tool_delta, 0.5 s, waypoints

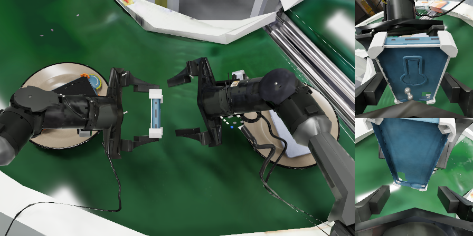R 23 687 331, -75 64 16, -18 -43 89, 84. L -30 666 307, 86 45 22, 1 42 -91, 79. Camera 871, 3 91 41, 100 -3 0

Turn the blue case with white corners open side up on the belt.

R510498522504500503501 L500500500500500500487
